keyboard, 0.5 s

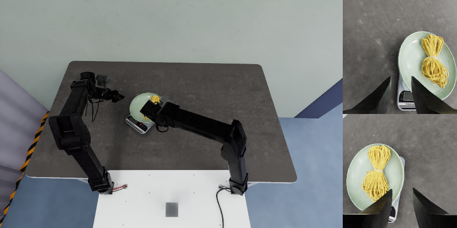R -50 766 435, -5 81 58, 82 36 -44, 29. L -273 773 549, 58 72 37, 78 -38 -49, 29. Camera 919, 0 87 50, 100 1 0

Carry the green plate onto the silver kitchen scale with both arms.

R> r4 s2 L> a2 r3 s1
